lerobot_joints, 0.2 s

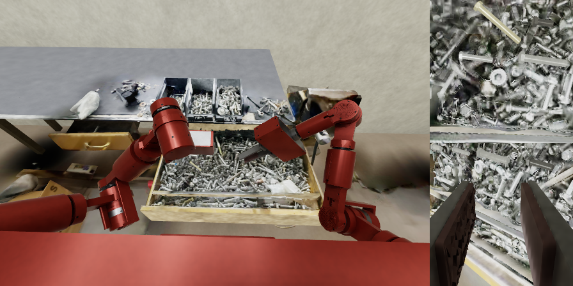R joints 136 -100 -79 -81 36 121 20, 440 -90 -15, 0 71 -71, 0 -71 -71, 22. L joints -124 -114 152 -103 -4 131 -67, 440 97 -10, 31 0 -95, 0 -100 0, 94. Torso joints 447. Base. Head 0 51. Camera 113 2 485, 61 2 -79, 3 -100 -1
{"right_j1.pos": 136.3, "right_j2.pos": -100.1, "right_j3.pos": -78.8, "right_j4.pos": -80.9, "right_j5.pos": 35.9, "right_j6.pos": 121.3, "right_j7.pos": 19.8, "right_grip.pos": 23, "left_j1.pos": -123.7, "left_j2.pos": -114.4, "left_j3.pos": 152.2, "left_j4.pos": -102.8, "left_j5.pos": -4.3, "left_j6.pos": 131.5, "left_j7.pos": -67.3, "left_grip.pos": 100, "t1.pos": 447.4, "forward.pos": 0.0, "left.pos": 0.0, "turn_left.pos": 0.0, "pan.pos": 0.0, "tilt.pos": 51.5}

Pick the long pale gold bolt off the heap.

{"right_j1.pos": 136.3, "right_j2.pos": -100.1, "right_j3.pos": -78.8, "right_j4.pos": -80.9, "right_j5.pos": 35.9, "right_j6.pos": 121.3, "right_j7.pos": 19.8, "right_grip.pos": 23, "left_j1.pos": -123.8, "left_j2.pos": -114.5, "left_j3.pos": 151.4, "left_j4.pos": -102.0, "left_j5.pos": -4.3, "left_j6.pos": 131.2, "left_j7.pos": -68.4, "left_grip.pos": 57, "t1.pos": 447.4, "forward.pos": -0.2, "left.pos": 0.3, "turn_left.pos": 0.0, "pan.pos": 0.0, "tilt.pos": 51.5}
